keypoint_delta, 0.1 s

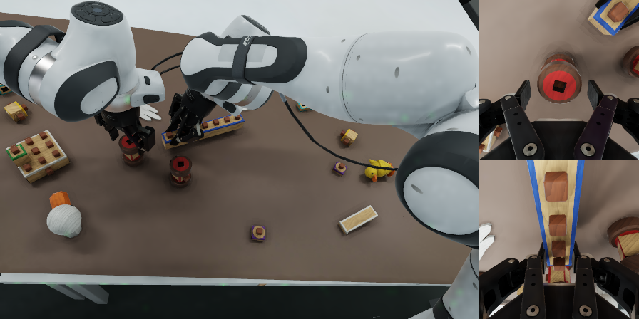R -62 663 468, -45 87 -21, 42 0 -91, 32. L -158 643 418, -1 100 0, 89 1 -45, 74. Camera 714, 14 84 53, 99 -16 0

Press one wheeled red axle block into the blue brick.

R500500500513500471486500529 L503506505496500502504501498
